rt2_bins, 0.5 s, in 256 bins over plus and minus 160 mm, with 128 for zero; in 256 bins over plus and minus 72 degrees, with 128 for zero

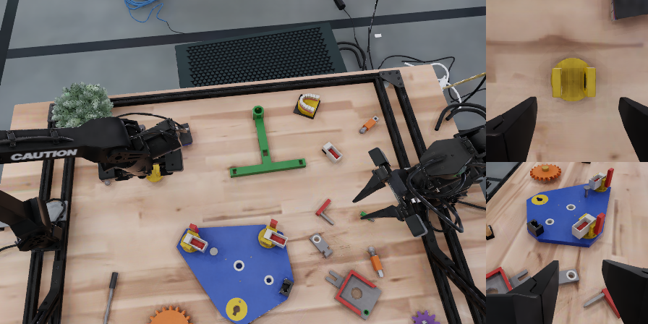R -50 -241 169, -19 82 -54, 97 23 0, 33. L 122 207 81, 26 0 -97, 2 -100 1, 58. Camera -247 8 884, 41 -3 -91, -10 -99 -2

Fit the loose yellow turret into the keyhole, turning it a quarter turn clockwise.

0 128 128 128 128 128 128 151 130 128 122 129 128 128 73
